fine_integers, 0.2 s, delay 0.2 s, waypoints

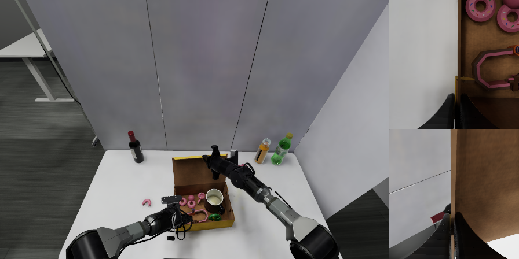R 447 -7 279, 70 53 -48, -52 -7 -85, 2. L 240 117 91, 26 3 -97, 13 -99 0, 5. Camera -46 32 945, 71 2 -71, 3 -100 1
44716,-660,27900,-17304,11758,-4060,232,24041,11726,9061,-30901,-2047,-4112,500

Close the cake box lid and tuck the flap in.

44242,-699,27217,-15836,9939,-5827,0,24053,11654,9067,-30932,-1891,-4131,0
